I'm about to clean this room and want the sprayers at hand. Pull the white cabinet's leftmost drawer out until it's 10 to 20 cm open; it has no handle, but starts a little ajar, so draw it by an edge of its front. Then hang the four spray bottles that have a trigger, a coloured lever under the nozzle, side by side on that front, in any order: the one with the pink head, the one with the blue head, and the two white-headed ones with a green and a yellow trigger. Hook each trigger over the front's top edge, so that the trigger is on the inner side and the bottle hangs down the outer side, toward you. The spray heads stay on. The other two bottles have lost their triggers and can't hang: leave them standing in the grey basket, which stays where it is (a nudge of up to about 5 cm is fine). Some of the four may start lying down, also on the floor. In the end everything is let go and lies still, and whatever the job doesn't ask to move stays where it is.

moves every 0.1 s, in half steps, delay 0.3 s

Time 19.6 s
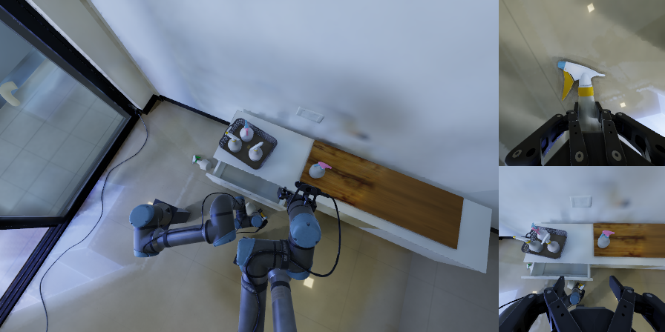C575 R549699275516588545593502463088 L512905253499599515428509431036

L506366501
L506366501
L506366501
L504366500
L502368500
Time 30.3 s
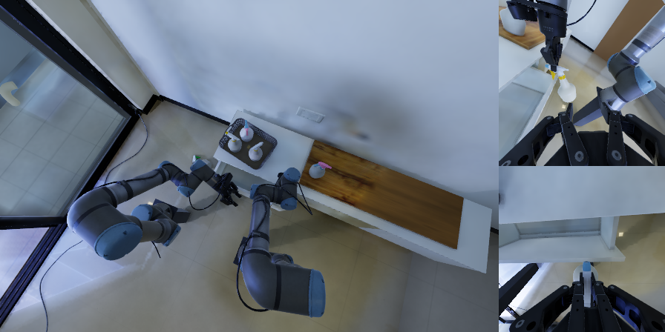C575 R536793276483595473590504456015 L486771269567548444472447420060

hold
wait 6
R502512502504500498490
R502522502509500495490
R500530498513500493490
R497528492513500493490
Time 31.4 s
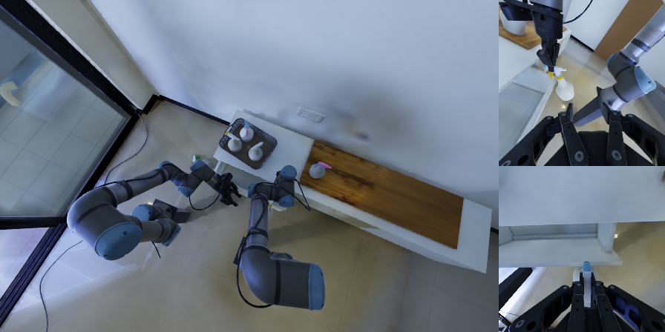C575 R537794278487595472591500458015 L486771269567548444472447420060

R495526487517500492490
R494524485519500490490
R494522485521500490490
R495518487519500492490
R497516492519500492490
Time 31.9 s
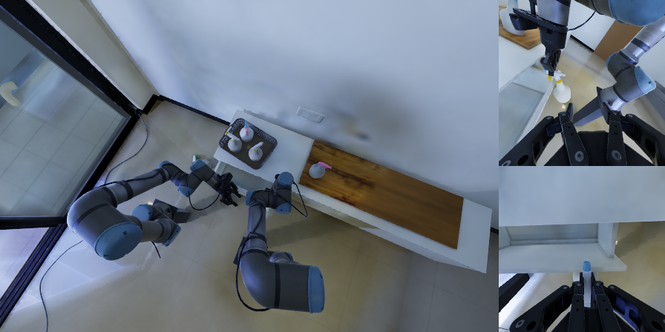C575 R536800276492598482591500458015 L486771269567548444472447420060

R498514496517500492490
R498510498513500493490
R500506498508500497490
R500504498504500498540
R500504500502500500540
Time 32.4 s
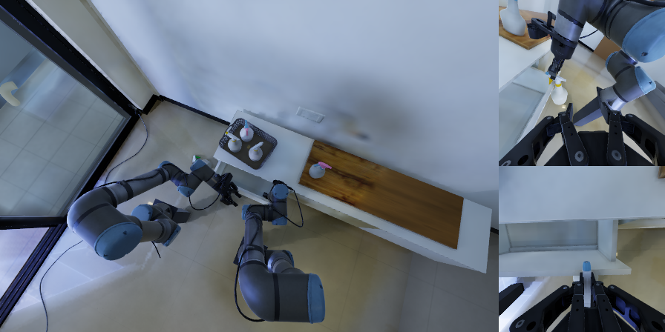C575 R535804274499600497591500458015 L486771269567548444472447420060

R500480500500500500540
R500456500500500500532
R502434502500500500520
R502434502500500500508
R502432504
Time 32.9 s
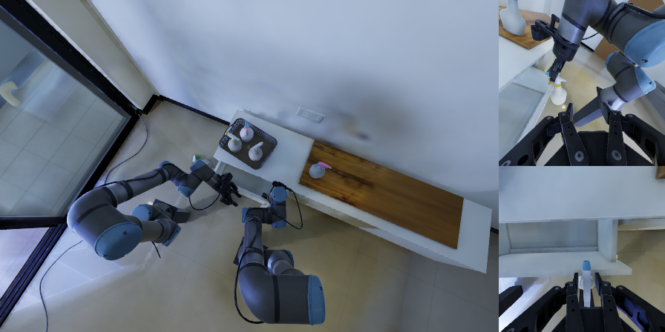C575 R535803274499600499591500458042 L486771269567548444472447420060

R502432502
R502456502502458500500
R502480502502414500500
R502500502502382500500
R500500502500382500500
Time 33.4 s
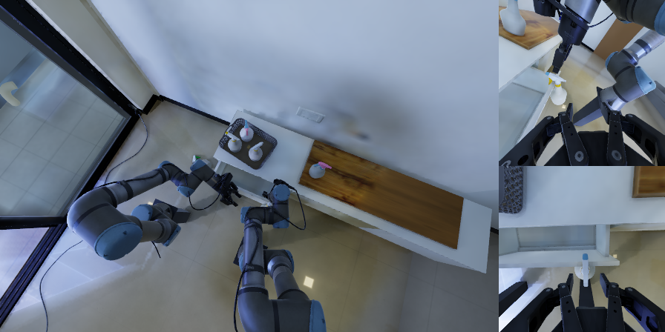C575 R535788274499600499592500460057 L486771269567548444472447420060

R500498502500382500500
R500498502500382500500
R502500502500424500500
R502500502500468500500
hold
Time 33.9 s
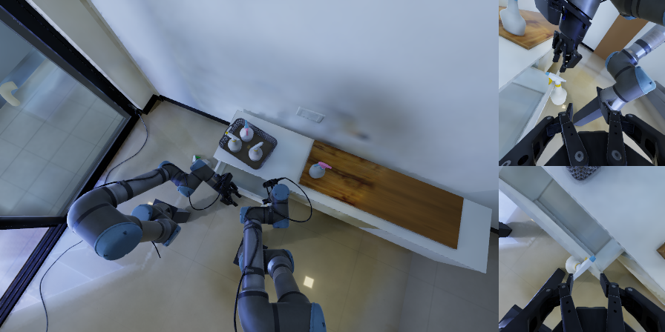C575 R535787274500600499590501544057 L486771269567548444472447420060

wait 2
L487484505
L475470507
L456448513
L448438516
L442428520
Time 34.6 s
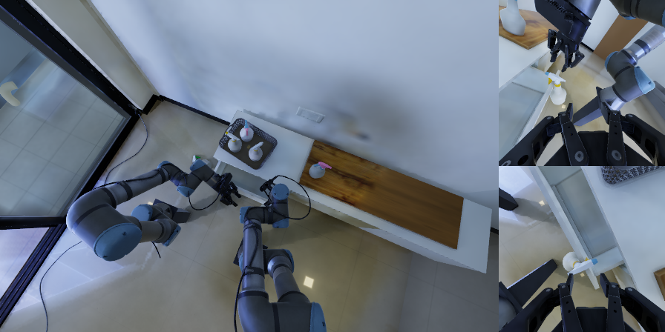C575 R535787274500600499577501563057 L485769269567548444472447420060

L442428520
L442430520
L440430520
L462456512
L483480506
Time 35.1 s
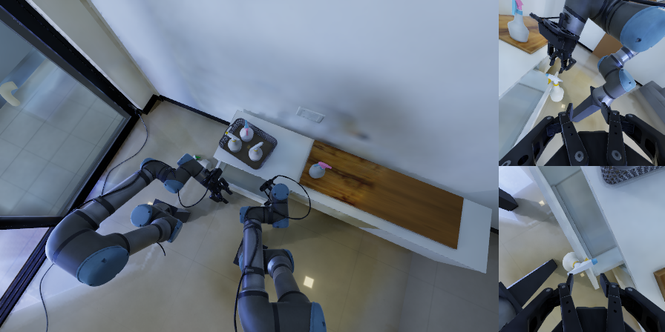C575 R535787274500600499577501563057 L473755272567548444472447420060

hold
hold
hold
R502494504
R510482519500494502500
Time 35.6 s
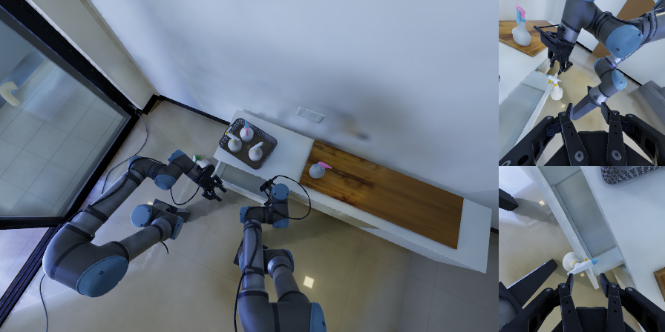C575 R535787274500600499577501563057 L467748274567549444472447420060

R520464538500488504500
R534446560499482508500
R549430572499480510500
R566418582501476512500
R580412583501474512500
R590408580503472512500
R599406573505472513500
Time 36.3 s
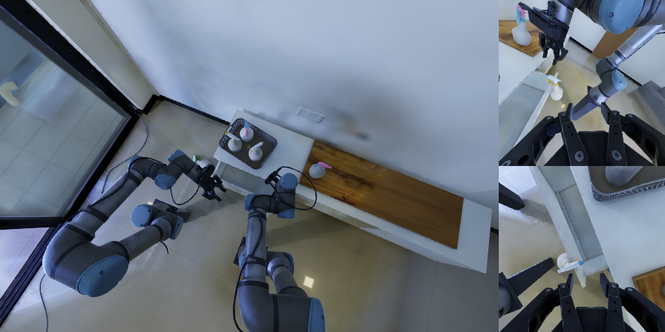C575 R542776285495600499570504571057 L467748274567548444472447420060

R604408562507472513500
R605416550507474513500
R599426537507476511500
R586440527507480509500
R565454517506484505500
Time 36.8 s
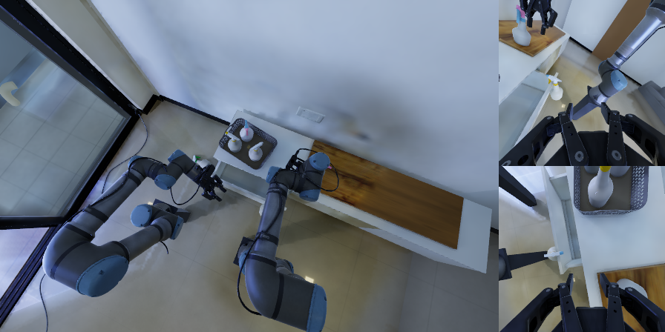C575 R564755302486599500552507585057 L467748274567548444472447420060

R539472508504490504500
R516488502
R504498500
hold
hold
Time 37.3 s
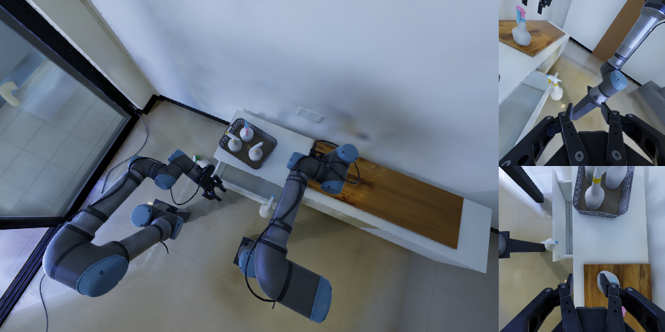C575 R580744307481598502541506591057 L467748274567548444472447420060

hold
R513500509
R553500532504492502500
R603504555508484505500
R638514565511478507500
R639522555511480507500
R603520535510486505500
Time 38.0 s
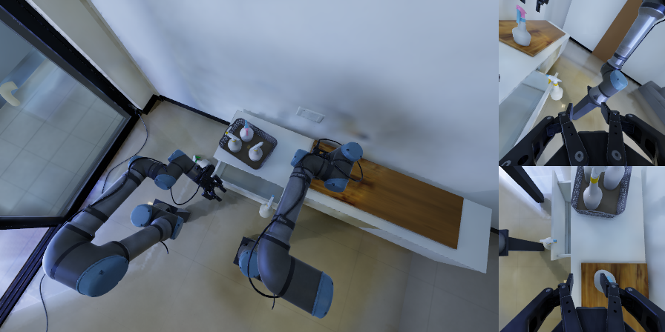C575 R585743311479598503538505592057 L467748274567548444472447420060

R551512516504494502500
R512504503
hold
hold
hold
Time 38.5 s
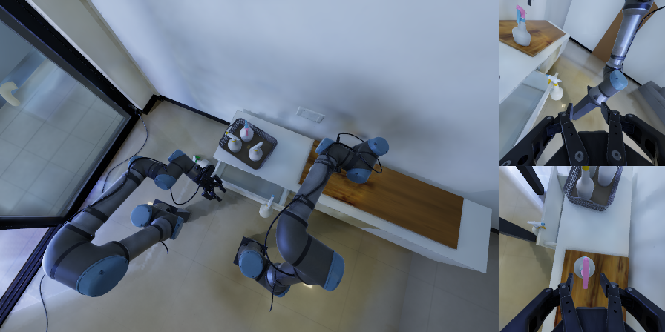C575 R608747320475597507527500596057 L467748274567548444472447420060

R496510502
R492522501
R490530503500502500500
R487530505
R489528507
R487528505
R487528505
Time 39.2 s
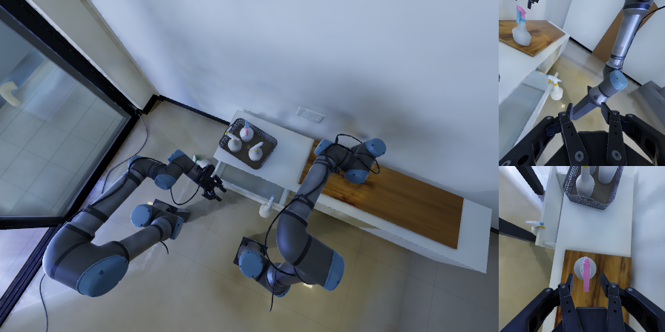C575 R607750320475597507528501596057 L467748274567548444472447420060

R487530505
R489524507
R489522505
R492514503500500500460
R494508503500500500460
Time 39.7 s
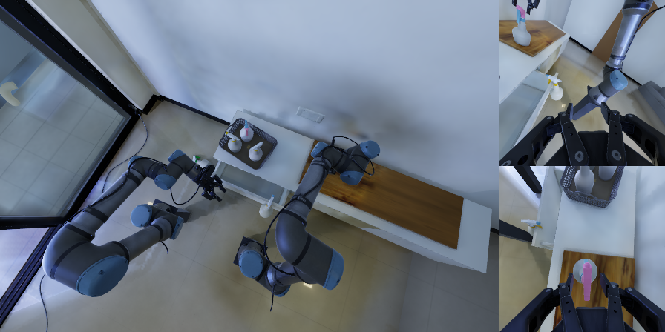C575 R606756320475597507529500596057 L467748274567548444472447420060

R496502504500500500460
R496500504500500500460
R496500504500500500474
R496500504500500500481
R498500502500500500482
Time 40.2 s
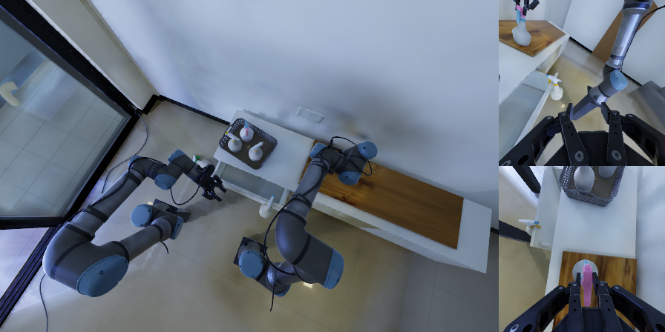C575 R605759320475597507529500596023 L467748274567548444472447420060

R498500500500500500483
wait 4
R500484500
R500470500
R500436500
R500414502502500500485
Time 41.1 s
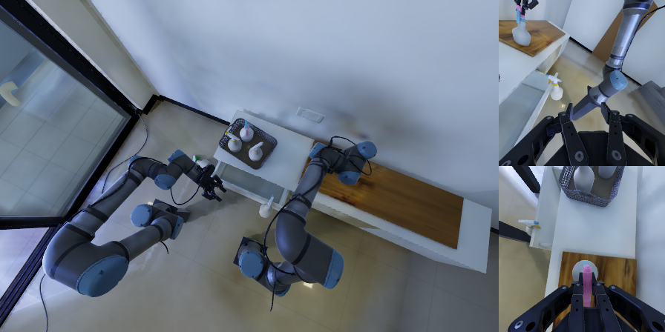C575 R604759321475597507529500596017 L467748274567548444472447420060

R500432502492538503485
R500468502481576506485
R502496498473608507490
R502498500473608509490
R502500500473608509490
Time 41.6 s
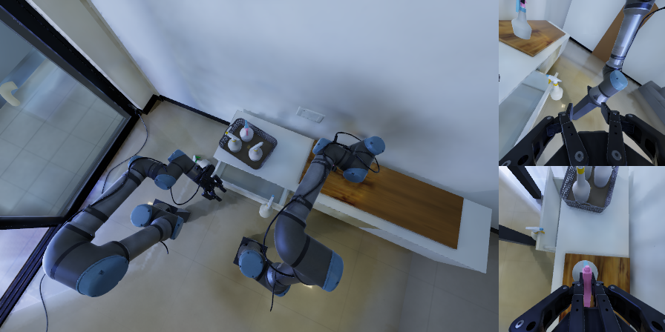C575 R604747321475597507540503591015 L467748274567548444472447420060

R502500498473606509490
R504500496473606507490
R504500496473608509490
R504500498481570506490
R504500496492530503490
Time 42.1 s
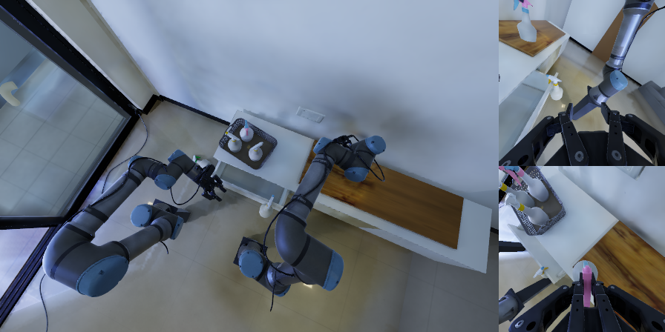C575 R604746321475597507593522529015 L467748274567548444472447420060

R504500498
hold
hold
hold
hold
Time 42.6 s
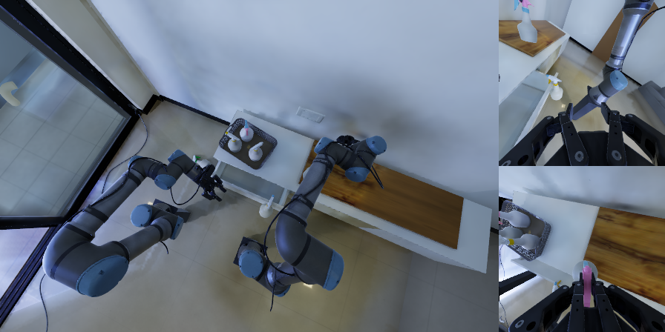C575 R604746321475597507596526490015 L467748274567548444472447420060

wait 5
R482504502498502502490
R435518505493504507490
R362540507483508512490
R293556502474510517490
R247568481464512520490
R226572450458512520490
R225574420452514515490
R242570392451514509490
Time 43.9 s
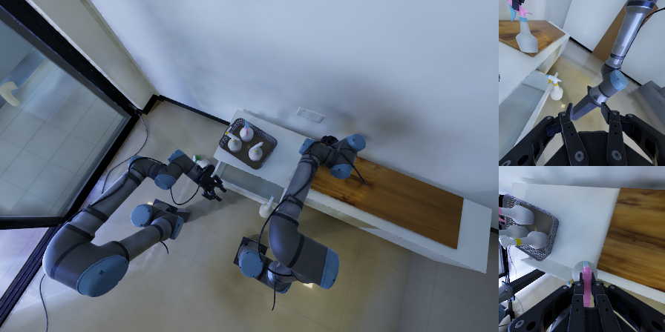C575 R579754321467594497593531481015 L467748274567548444472447420060

R274562375451512503490
R317550373456508499490
R367538391464506496490
R419522427478504496490
R463508466490502497490
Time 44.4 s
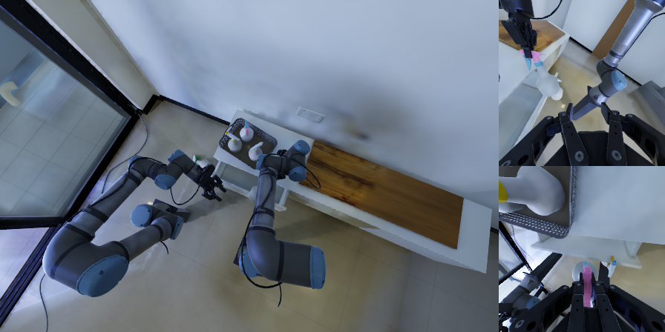C575 R523771300458585468587528460015 L467748274567548444472447420060

R487500493
R496500500
R496500500
R496500500
R496498500
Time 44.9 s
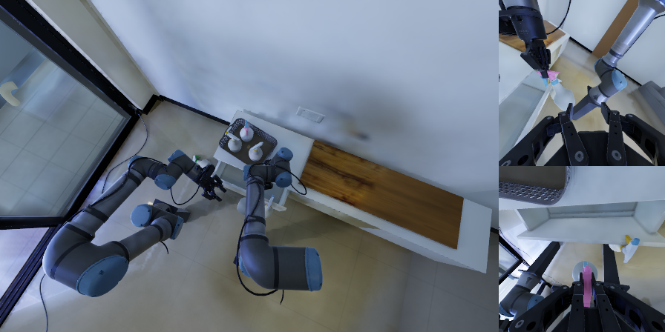C575 R510775288459581458586520454015 L467748274567548444472447420060

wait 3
R498512502500498496490
R498544504504496484490
R499580506507494471490
R499600508510494461490
R499592510510494463490
R499566508509496473490
R502532502503498488490
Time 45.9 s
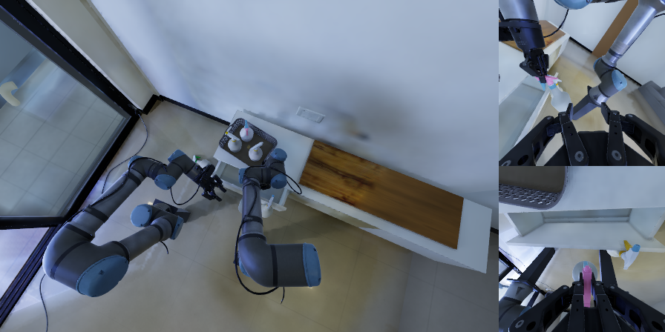C575 R509783288469586459589512457015 L467748274567548444472447420060

R502510500
hold
hold
hold
hold
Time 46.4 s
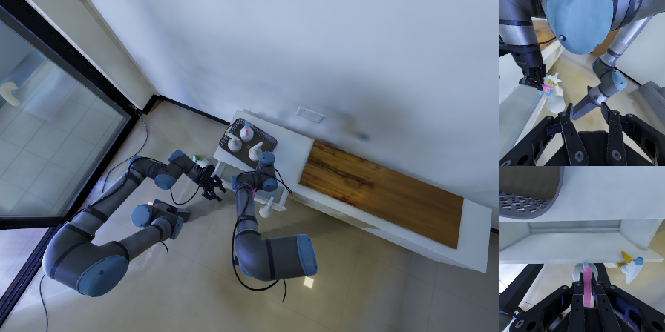C575 R509794289483591463591500459015 L467748274567548444472447420060

R504512502504500498490
R506522503506500497490
R502530496511500493490
R497528490513500493490
R492526483517500492490
R492524485519500492490
R492522485521500490490
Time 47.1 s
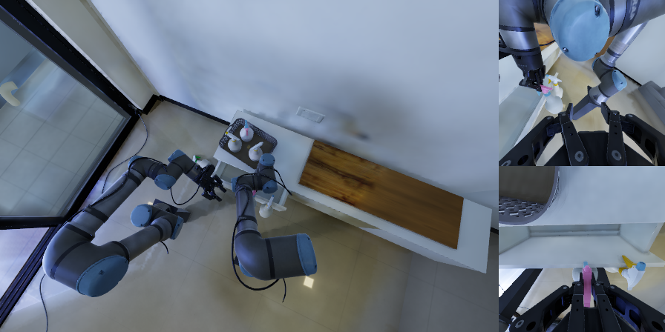C575 R509797290485593467591500459015 L467748274567548444472447420060

R493518487521498490490
R495514489519498492490
R497512494517500492490
R496510496513500495490
R498506498509500495490
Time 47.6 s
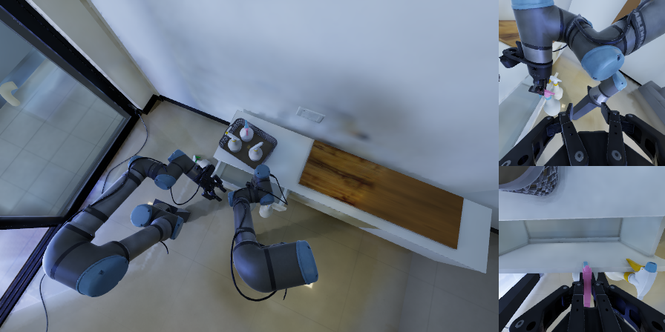C575 R508802287491598481591500459015 L467748274567548444472447420060

R498504500504498498540
R498502500502500498540
R500480502502500500540
R502456502500500500531
R501436506500500500520
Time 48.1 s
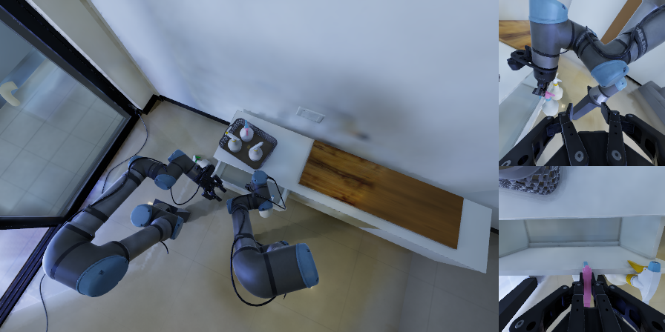C575 R508804286495599489591500459020 L467748274567548444472447420060

R503432508500500500508
R503432508
R505432509
R503456506
R502480504
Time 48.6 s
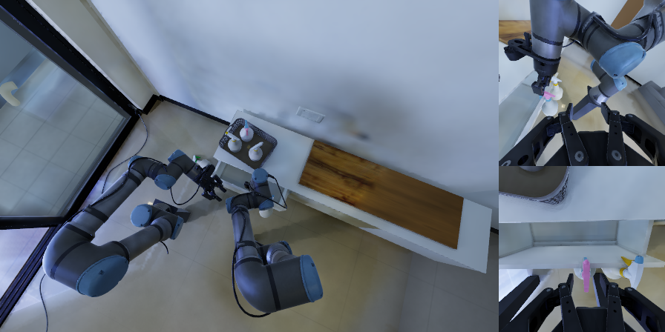C575 R508794287495599489591500459056 L467748274567548444472447420060

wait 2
L502498504
L504494517504504500500
L506486535510510499500
L510480553516516500500
L514476572522522498500
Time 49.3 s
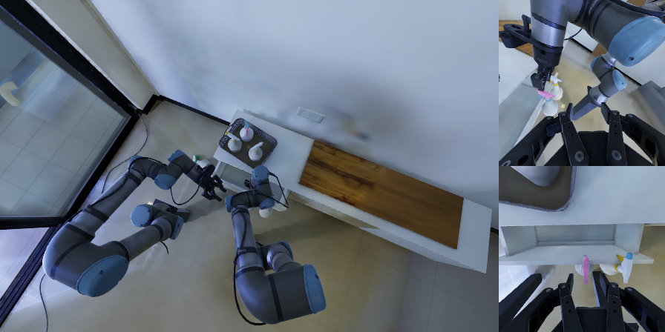C575 R508787288495599489591500459056 L467748275567549444472447420060

L521476589526526501500
L523474605530530499500
L525476617532534499500
L530478630534538500500
L533482640536540500500
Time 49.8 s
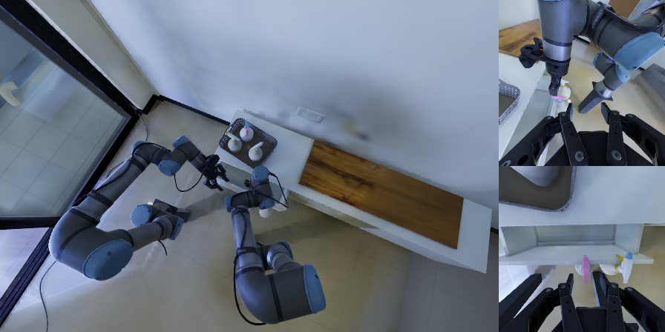C575 R508787288495599489591500459056 L470743290559557443459460418060

L536488647538542500500
L538494651538544500500
L542502653538548502500
L542508653536548504500
L542514649534548504500
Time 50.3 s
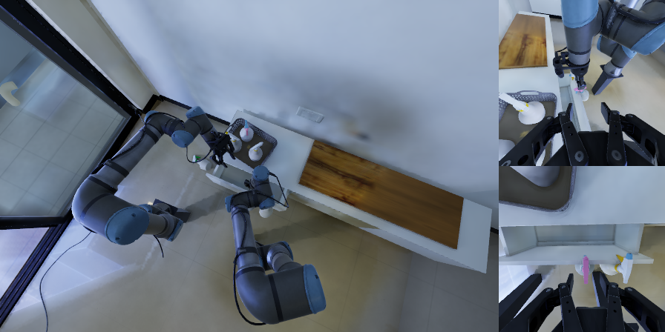C575 R508787288495599489591500459056 L477739320542573446435483426060

L543520641532546503500
L542524633530546503500
L539528623528544505500
L536530613526542505500
L533530600521538506500
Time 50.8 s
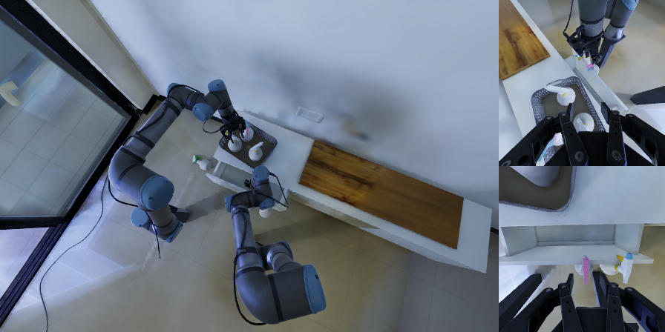C575 R508787288495599489591500459056 L487741354522587457413498452060

L529528586519534506500
L524526571515528506500
L518524554514524503500
L514518540510518503500
L508512521506510503500
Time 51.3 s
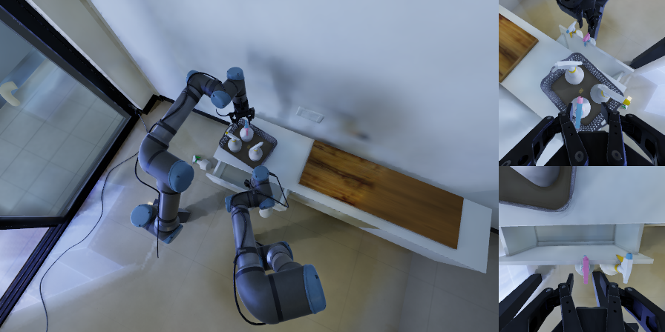C575 R508787288495599489591500459056 L494747378507595469402501480060

L505506509
hold
hold
hold
hold
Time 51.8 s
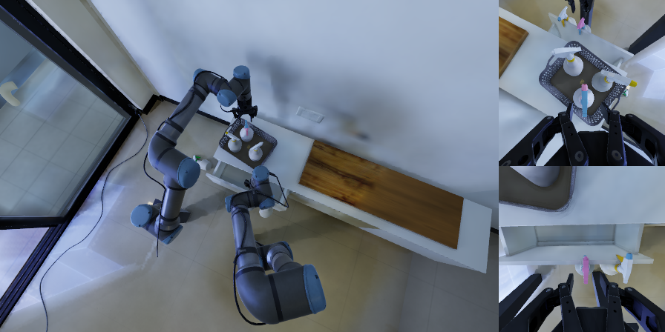C575 R508787288495599489591500459056 L496750385502597474401500490060

L503510494
L505520490
L505528487
L505524487
L503524488
L501526490
L501526492
L501526490
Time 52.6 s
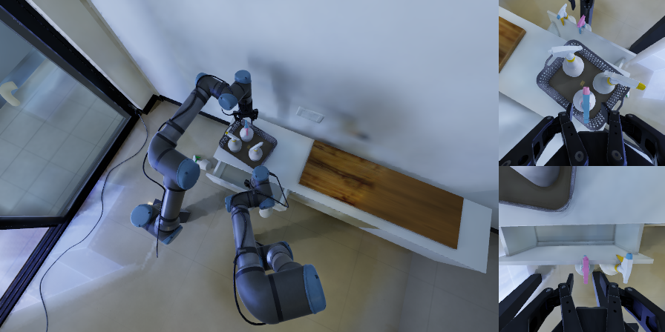C575 R508787288495599489591500459056 L497756383502597474401499490060

L503520492
L501514494
L500504498500500498460
L500500498500500498460
L500496498500500500460
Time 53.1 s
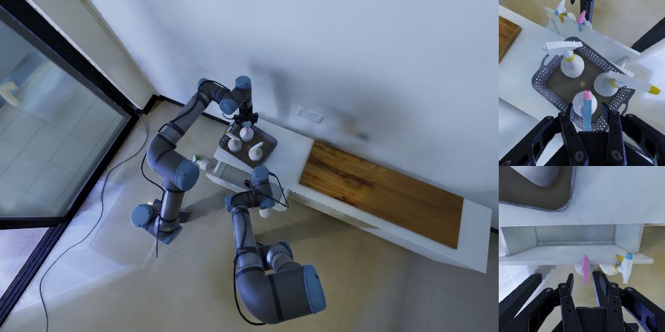C575 R508787288495599489591500459056 L497762381502597474401499490060

L500496500500500500460
L500496500500500500471
L500498500500500500482
L500500500500500500486
L498500500500500500486
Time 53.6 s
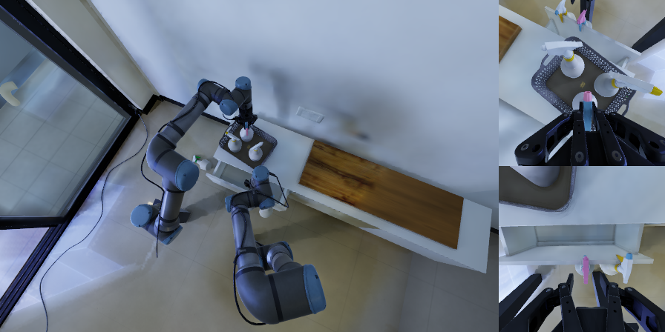C575 R508787288495599489591500459056 L497762381502596474401500490016

L500500500500500500486
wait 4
L500484500
L500470500
L496428498504500496490
L492398495507500495490
L487372489511500487490
L484370484514500483490
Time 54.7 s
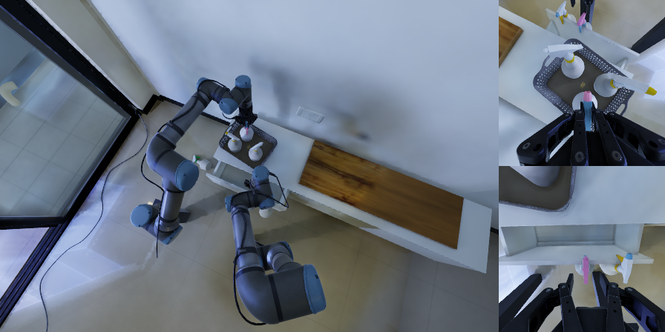C575 R508787288495599489591500459056 L497759380502596474401500490014

L478372480518500480490
L478372480518498482490
L480374480518498482490
L480374480518500482490
L480374480520500480490
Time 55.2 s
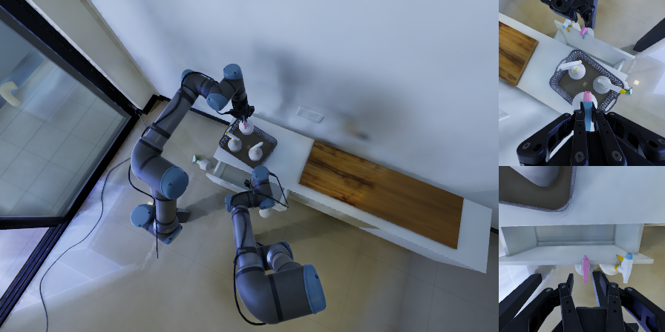C575 R508787288495599489591500459056 L494732377513598483401511490014

L478374480520500480490
L487418487501462488490
L495464493484424496490
L500498500470394501490
L500500500470394503490
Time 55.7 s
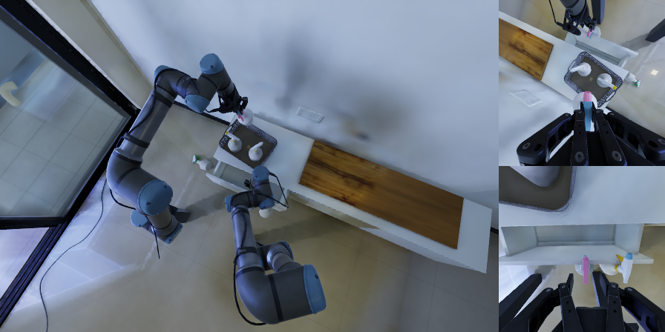C575 R508787288495599489591500459056 L490705373527596498404526490014

L500498500470394501490
L500500500470394501490
L500502500470394501490
L500500498468396501490
L502500498468396503490
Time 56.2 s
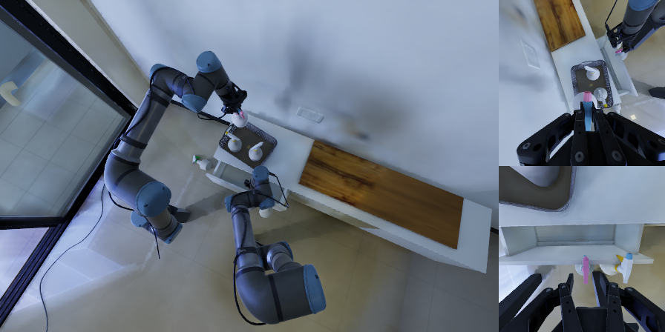C575 R508787288495599489591500459056 L489703373528596499440516422014

L500500500468394503490
L500500502480432502490
L500502500492470499490
hold
hold
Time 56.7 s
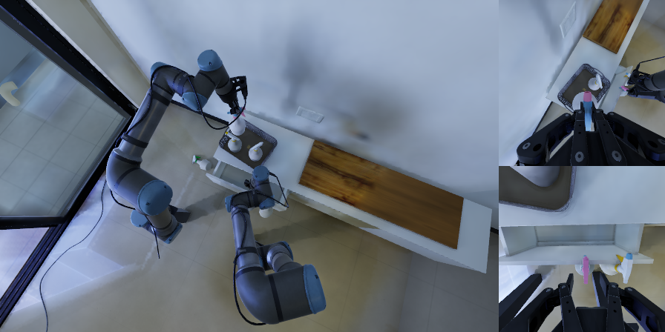C575 R508787288495599489591500459056 L489703373528596498516493402014

L500496500
L500496500
hold
hold
hold
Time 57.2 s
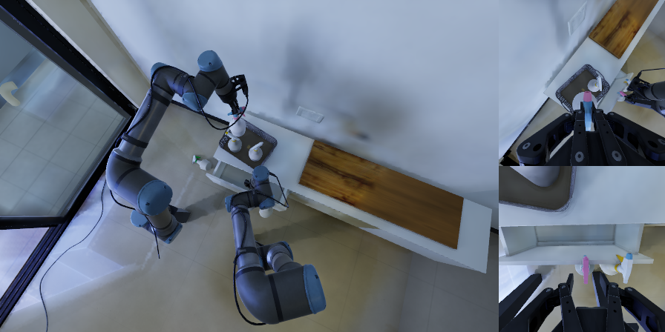C575 R508787288495599489591500459056 L489703373528596498522492403014

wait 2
L497502492498498502490
L491510469494494503490
L481524434489486509490
L469540396483478512490
L456552366478470516490
L442564345476464519490
L430574327475462523490
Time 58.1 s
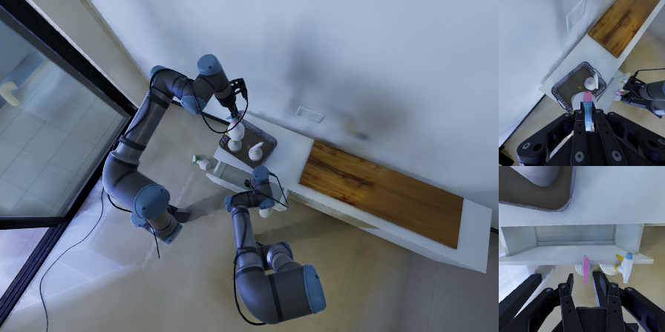C575 R508787288495599489591500459056 L487705366525597495528488405014

L417582316477460526490
L408588311477460528490
L403592316479462528490
L402590328481464528490
L406586345485468527490
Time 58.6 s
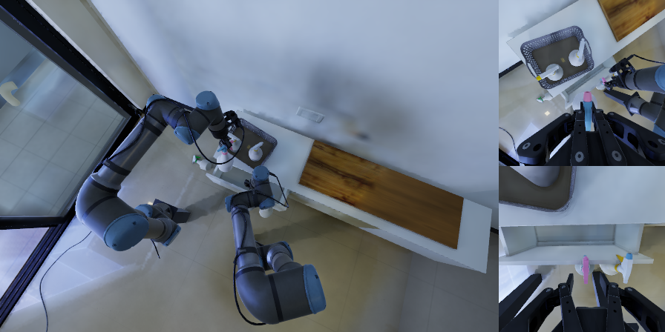C575 R508787288495599489591500459056 L472721329512598483556479420014

L416574370489472525490
L434558400492480519490
L458536439497488514490
L481518472497496506490
L495506493
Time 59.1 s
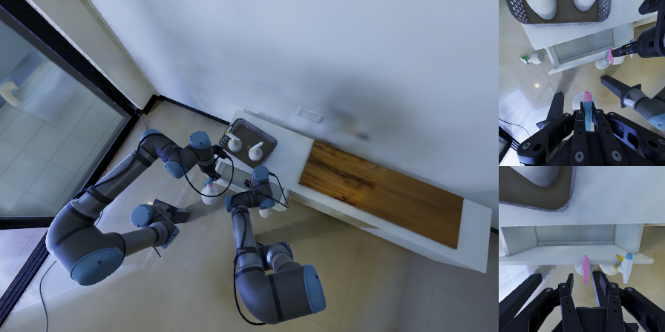C575 R508787288495599489591500459056 L452739294498596472579484440014

hold
hold
hold
hold
L506522515500498504490
